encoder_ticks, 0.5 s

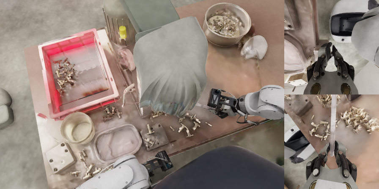R joints -76 23 45 -121 -16 -18 7, 319 -352 105, 41 42 -81, 71 -70 0, 14. L joints 29 -59 -8 -124 26 -2 -84, 189 25 71, -14 -19 -97, -99 0 14, 1. Camera 203 42 937, 34 -17 -92, -45 -89 0
1188,2313,2559,674,1867,1845,2131,14,2374,1382,1961,638,2343,2021,1092,1

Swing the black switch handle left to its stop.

1170,2255,2547,914,1956,1795,2144,0,2340,1422,2057,645,2362,2021,1174,0
